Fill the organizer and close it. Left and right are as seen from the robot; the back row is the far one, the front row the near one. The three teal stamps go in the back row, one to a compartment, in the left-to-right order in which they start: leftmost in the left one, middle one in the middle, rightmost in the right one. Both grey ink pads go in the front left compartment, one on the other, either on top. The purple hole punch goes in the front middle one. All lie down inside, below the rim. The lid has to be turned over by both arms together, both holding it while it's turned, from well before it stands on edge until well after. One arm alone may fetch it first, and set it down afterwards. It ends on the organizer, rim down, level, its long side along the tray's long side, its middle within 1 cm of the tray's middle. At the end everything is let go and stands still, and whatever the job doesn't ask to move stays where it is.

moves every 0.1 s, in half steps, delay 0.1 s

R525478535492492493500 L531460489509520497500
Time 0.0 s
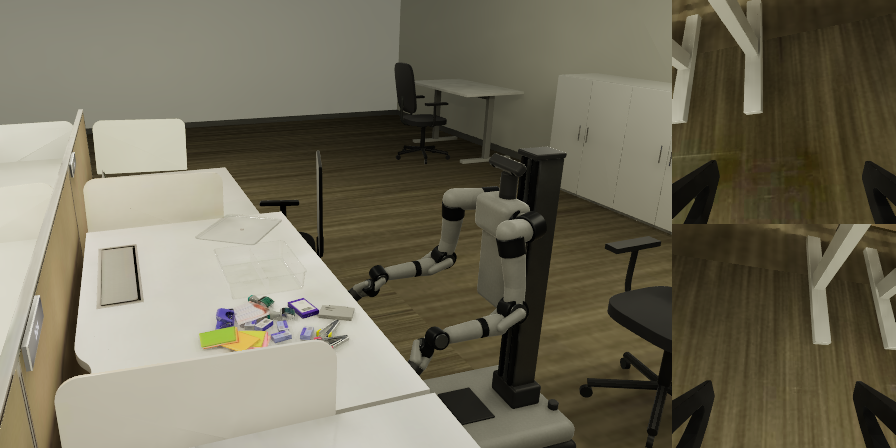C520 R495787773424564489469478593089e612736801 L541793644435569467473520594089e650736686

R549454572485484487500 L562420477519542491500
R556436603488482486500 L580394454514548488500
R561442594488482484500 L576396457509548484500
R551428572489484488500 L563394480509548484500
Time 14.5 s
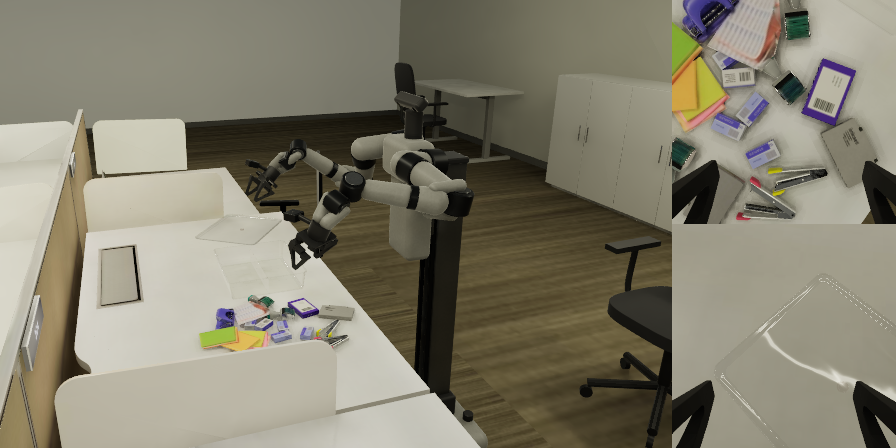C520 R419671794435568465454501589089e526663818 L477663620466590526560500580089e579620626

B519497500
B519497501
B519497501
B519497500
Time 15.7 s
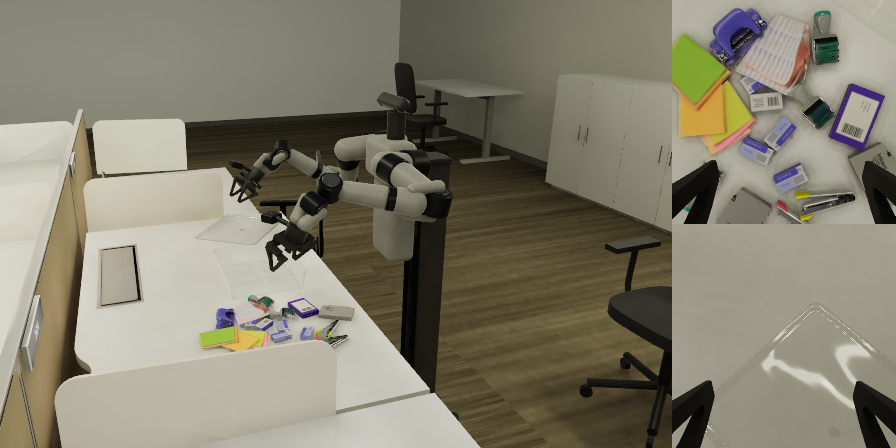C520 R404671791436568465454501589089e511663815 L463663617466590526560500580089e564620624

B519497501
B519497500
B519497500
B519498500
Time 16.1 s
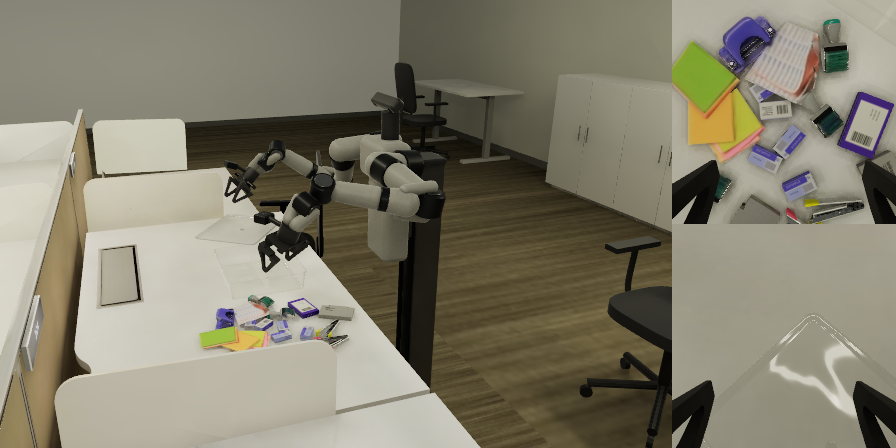C520 R399671790436568465454501589089e506663814 L458663616466590526560500580089e559620623

B520498500
B520497501
B520497501
B519497500
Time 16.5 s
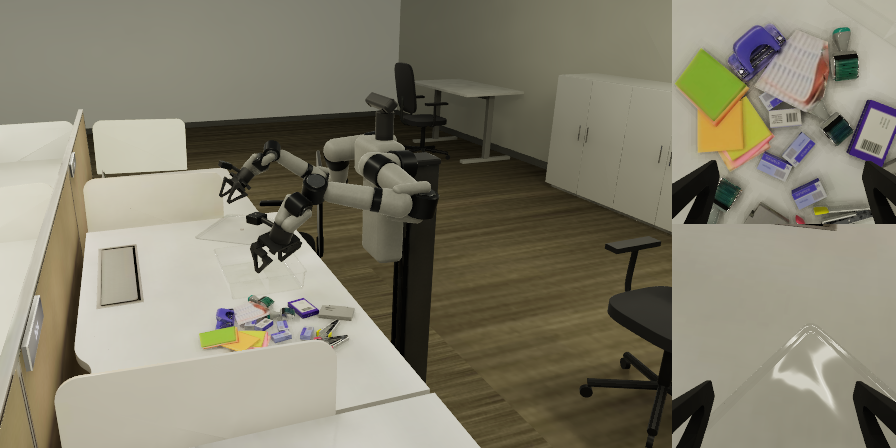C520 R394671789436568465454501589089e501663813 L453663615466590526560500580089e555620622

B519497500
B519497500
B514498500
B510498500
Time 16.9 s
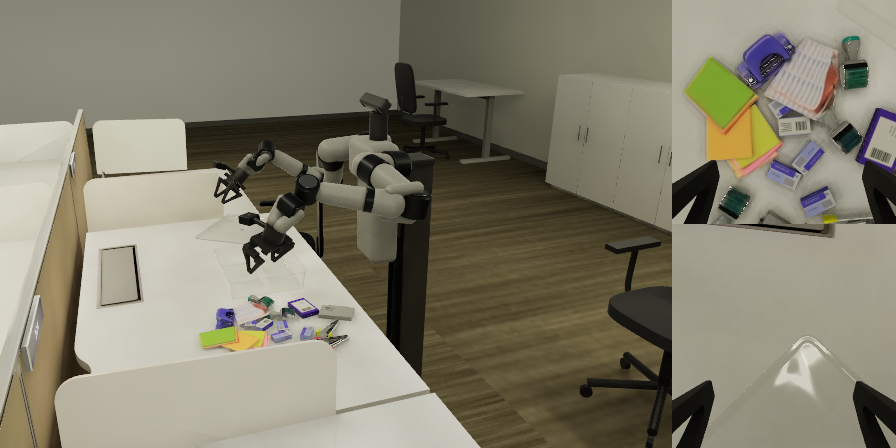C520 R389671788436568465453501589089e497663812 L448663614466590526560500580089e550620621

B505499500
hold
hold
hold
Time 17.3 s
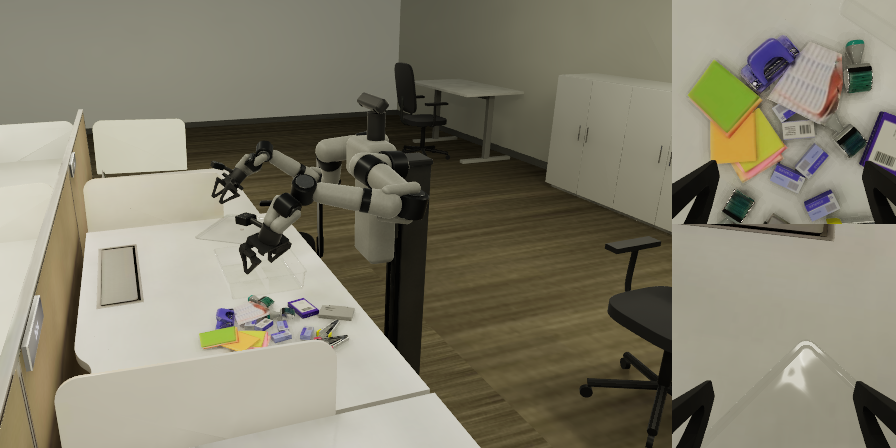C520 R388671788436568465453501589089e495663812 L447663614466590526560500580089e548620621

L500524534493498489467
L501550568486496479467
L495552593482498477480
L486538582481496481500
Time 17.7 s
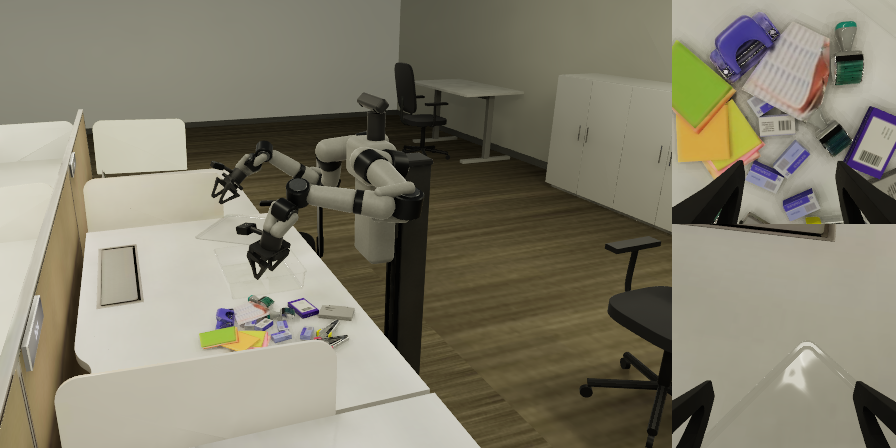C520 R388671787436568465453501588089e495663812 L450673622478596520557496582055e544620621

L481536584482496484500
L483540585483496482500
L485544585482496479500
L483544583482494479500
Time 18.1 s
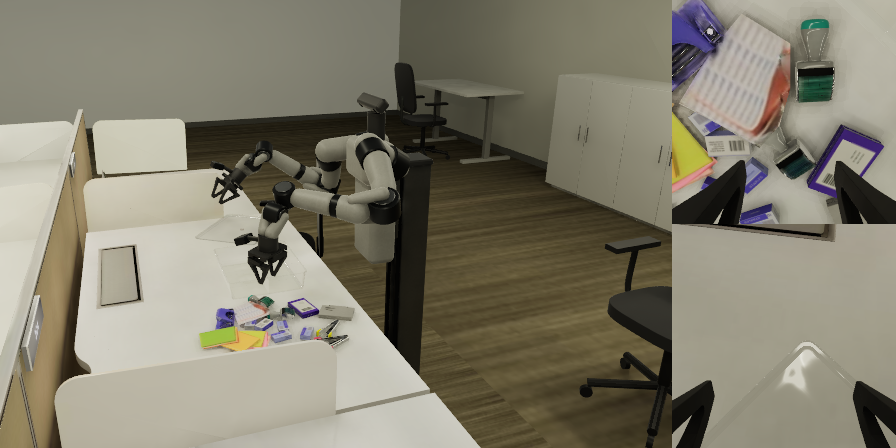C520 R388671787436568465453501588089e495663812 L450685639495600507554497584055e530623624

L481518553490498492500
L484494518e471480512
L490488499
hold
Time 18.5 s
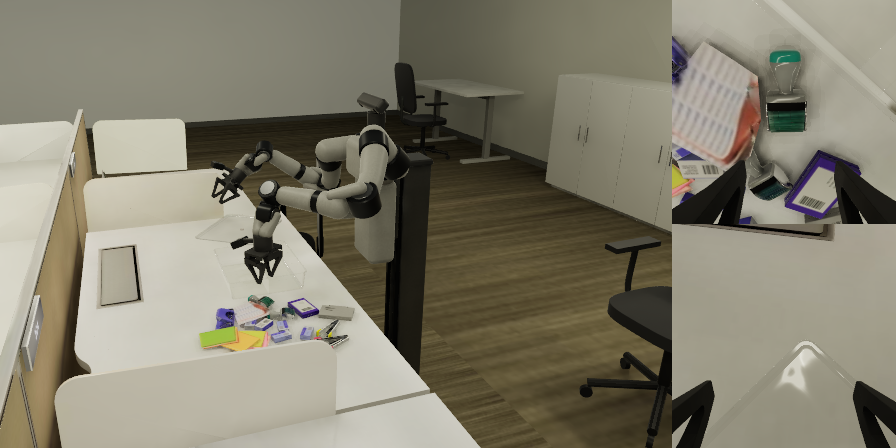C520 R388671788436568465453501589089e495663812 L447689648500600500553499585055e518621629

hold
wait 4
L511530499
L521560499500498500500
L525578502
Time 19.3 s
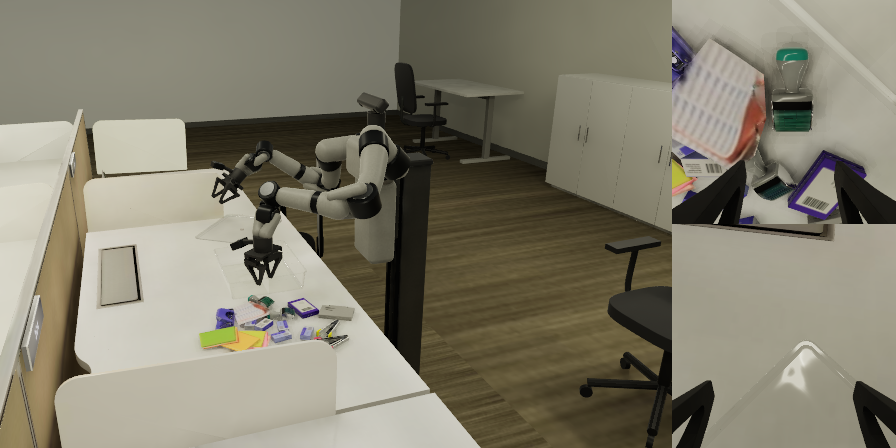C520 R388671788436568465453501589089e495663812 L448692647500600500552500585055e519622629

L516572503
L500546500
L494528498
L493524502e492500504
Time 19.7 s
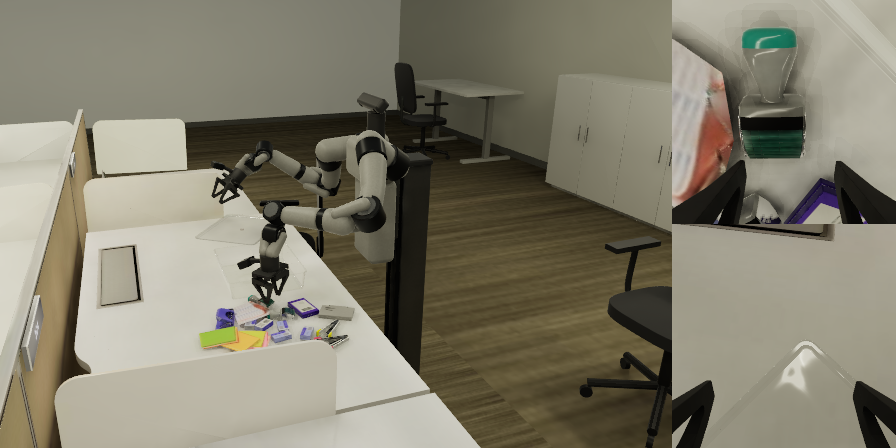C520 R388671788436568465453501589089e495663812 L452705648502600500552498585055e521631629

L494526500e492498504
L499520502
L492508504
L493504502499500502460
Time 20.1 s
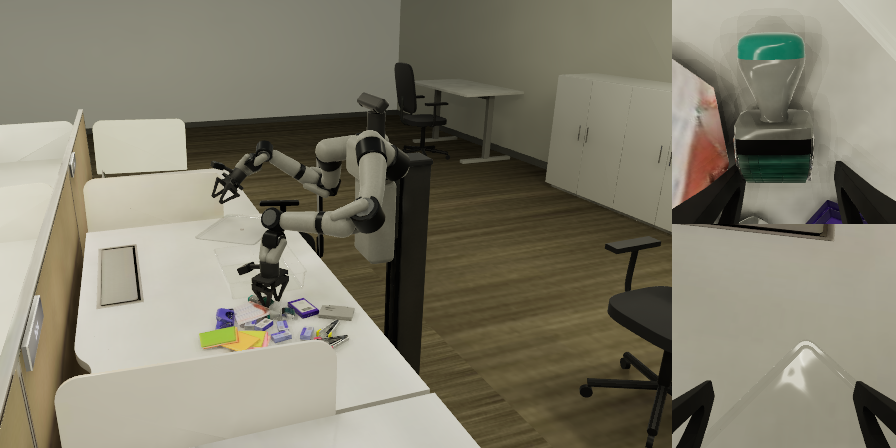C520 R388671788436568465453501589089e495663812 L451709647502600500552499586055e520631630

L496500501500500500460
L497498501500500500460
L496498499500500500463
L498500499500500500463
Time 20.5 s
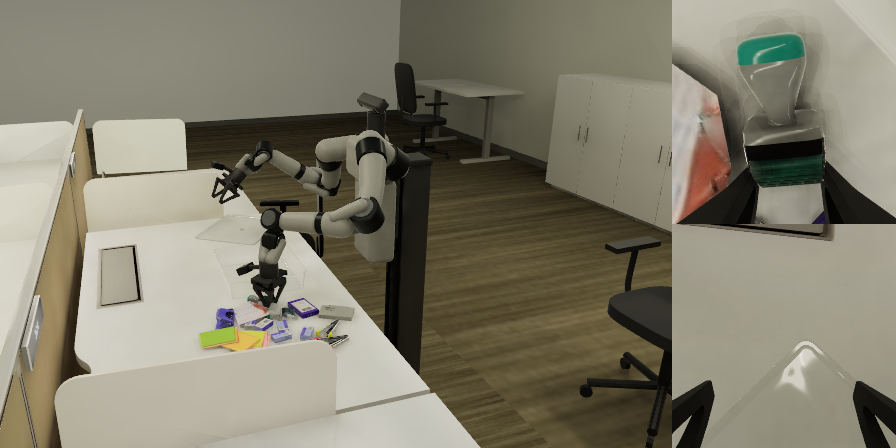C520 R388671788436568465453501589089e495663812 L451710647501600500552499586038e520632630

L500500500500500500463
hold
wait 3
L499446502
L499394502
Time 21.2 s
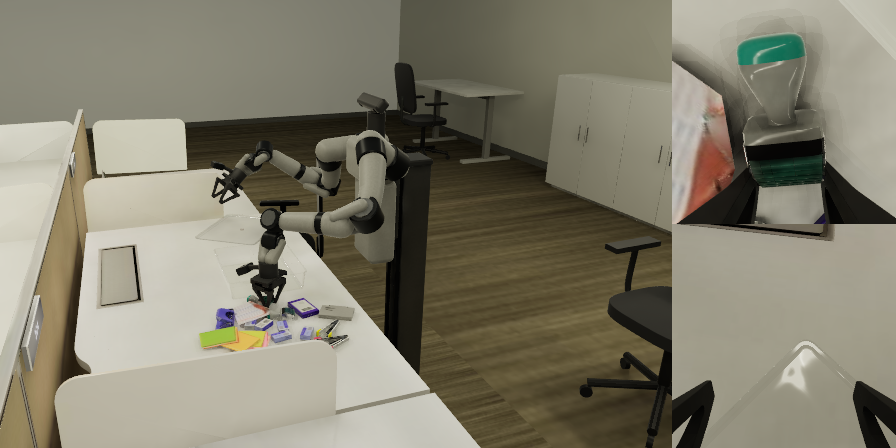C520 R388671788436568465453501589089e495663812 L451709648502600500552499586038e520630630

L488364505499508502490
L477364507496518505490
L469416536497542503490
L453462560501560504490e465402531
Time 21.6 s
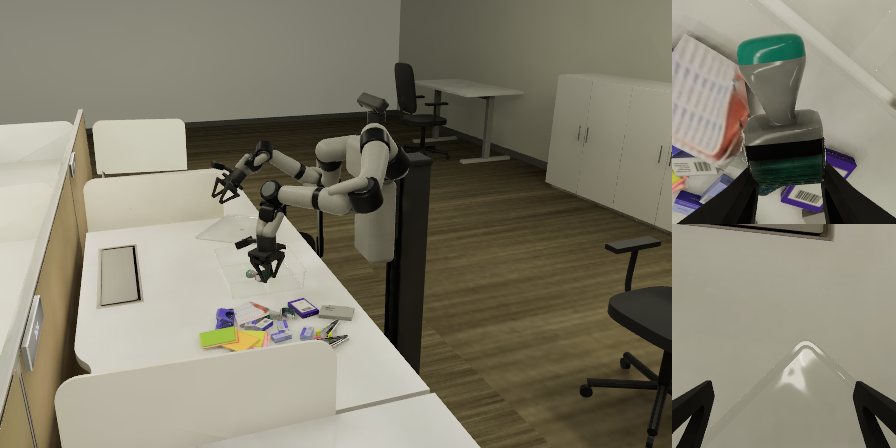C520 R388671788436568465453501589089e495663812 L449688651502600500560499580038e518615629

L447484567499566502490e459428537
L445484571499566502490
L443484572501568504490
L447490571501568504490
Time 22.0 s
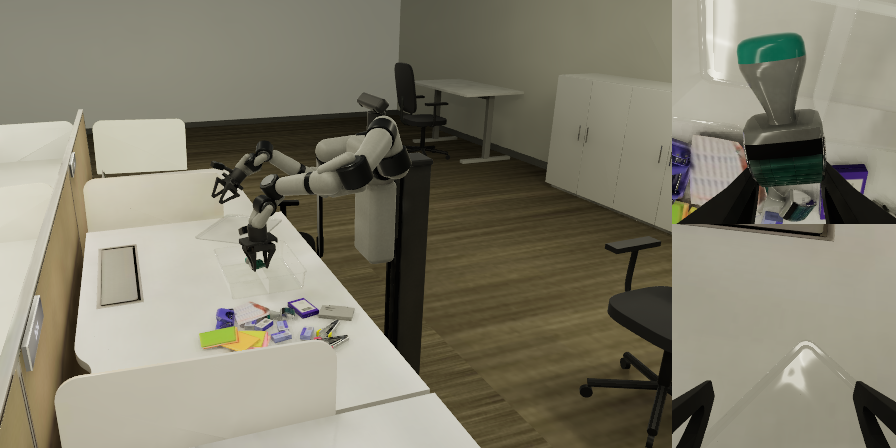C520 R388671788436568465453501589089e495663812 L441686664502600501590498544038e511603635

L454498571499566502490
L453498573499566502490
L453498573499568502490
L456500572500568500490
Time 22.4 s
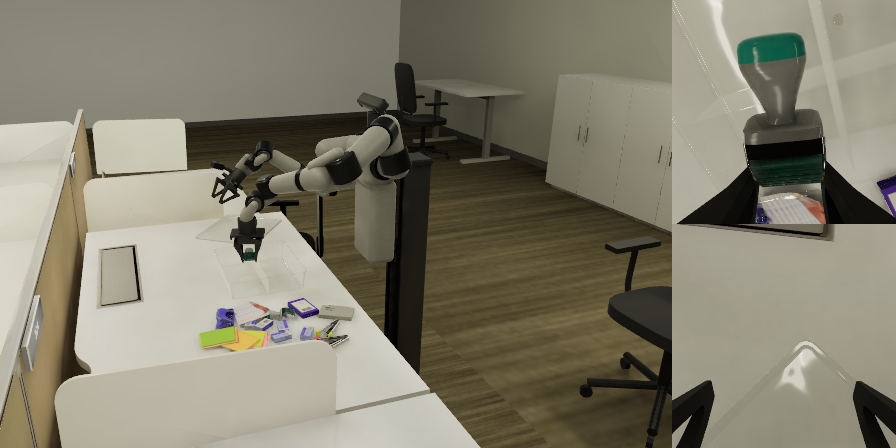C520 R388671788436568465453501589089e495663812 L431687679501600500600499497038e504602641

L456500572500566500490
L454500576500566500490
L451498579502566501490
L456502578503568499490
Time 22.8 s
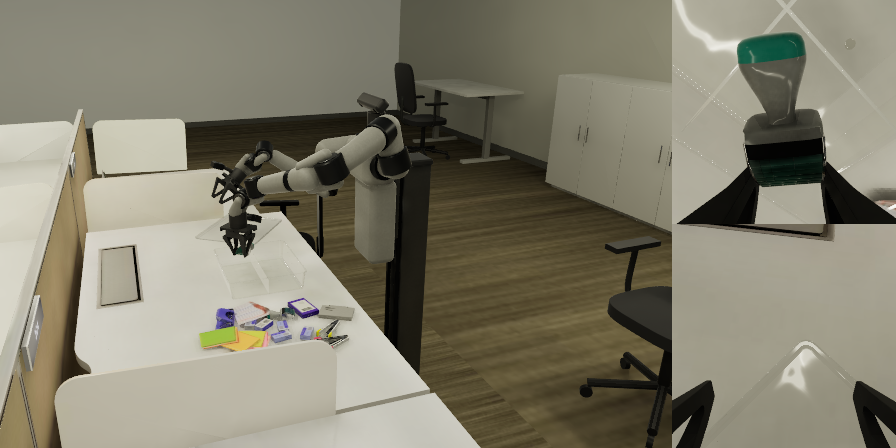C520 R388671788436568465453501589089e495663812 L422687692501600499587499451037e495605649

L458504579503568499490
L457504581502566501490
L458502583502566501490
L459502586503568499490
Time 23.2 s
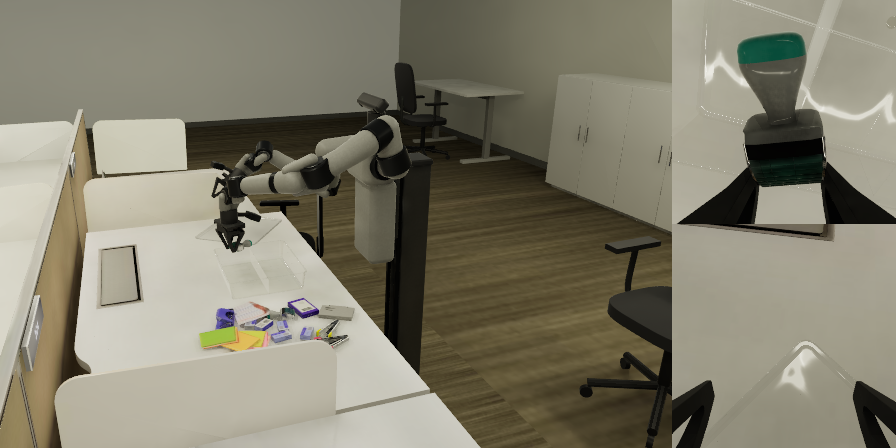C520 R388671788436568465453501589089e495663812 L413688706500600499554499416037e486610661

L477500558503540499490
L499500535503512499490
L503498509
hold
